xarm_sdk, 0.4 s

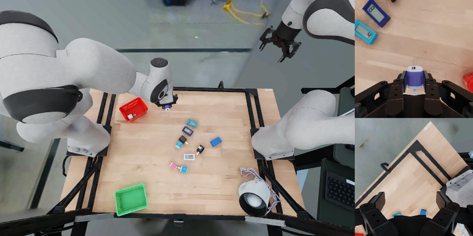R 296 -375 397, 0 0 -100, -70 -71 0, 85. L 190 83 102, -6 -5 -100, -21 98 -4, 27. Camera -258 30 930, 41 -1 -91, 2 -100 2
right.set_servo_cartesian([296.1, -375.2, 397.3, -180.0, -0.2, -44.8])
right.set_gripper_position(849)
left.set_servo_cartesian([190.3, 82.9, 102.3, -177.8, -3.8, -168.2])
left.set_gripper_position(266)

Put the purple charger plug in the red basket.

right.set_servo_cartesian([296.1, -375.3, 397.5, -180.0, -0.2, -44.8])
left.set_servo_cartesian([192.0, 114.5, 110.3, -180.0, -8.2, -144.8])
left.set_gripper_position(3)
